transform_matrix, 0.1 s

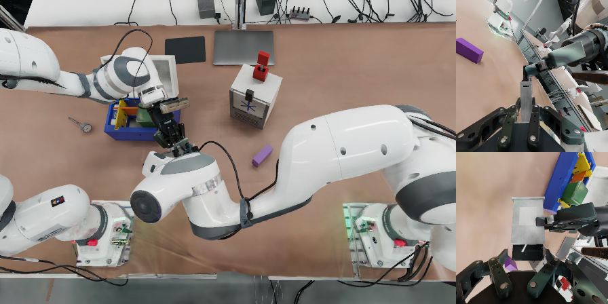R 204 153 216, 53 -13 -84, 82 33 47, 85. L 233 223 188, -80 -36 -48, -60 45 66, 25. Camera -16 32 933, 31 2 -95, 0 -100 -2
right matrix: -0.213 0.819 0.533 0.204 0.936 0.327 -0.129 0.153 -0.279 0.471 -0.837 0.216; gripper: 0.085
left matrix: 0.022 -0.601 -0.799 0.233 -0.815 0.451 -0.363 0.223 0.579 0.659 -0.480 0.188; gripper: 0.025

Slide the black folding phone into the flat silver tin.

right matrix: -0.216 0.820 0.529 0.206 0.936 0.328 -0.126 0.150 -0.277 0.468 -0.839 0.217
left matrix: 0.023 -0.601 -0.799 0.233 -0.816 0.451 -0.362 0.223 0.578 0.660 -0.480 0.188; gripper: 0.000
